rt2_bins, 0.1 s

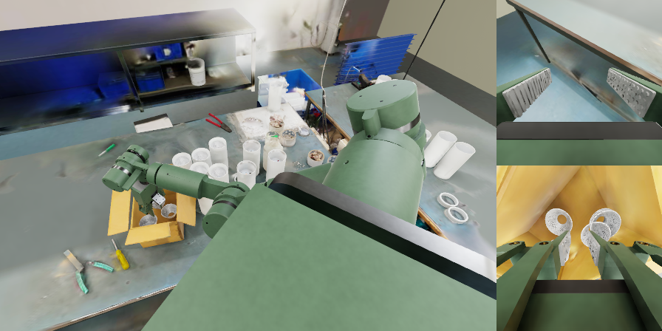R 646 -271 121, 21 1 -98, -7 100 -1, 29. L 605 417 106, 72 0 -69, 0 -100 1, 85. Base. Head -58 48. Camera 85 -54 904, 36 -57 -74, -84 -54 0

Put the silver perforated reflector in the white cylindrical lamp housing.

0 131 129 124 129 127 128 186 128 128 128 128 128 128 0 128 128 128 128 128
